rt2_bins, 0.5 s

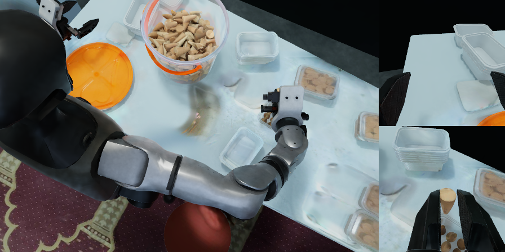R 311 -334 118, 81 32 -49, 42 -90 9, 15. L 300 215 108, 92 -25 -29, -25 -97 4, 82. Camera -7 -249 828, 20 10 -97, 44 -90 -1

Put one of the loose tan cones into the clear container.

0 115 112 107 143 130 100 222 128 128 128 128 128 128 0
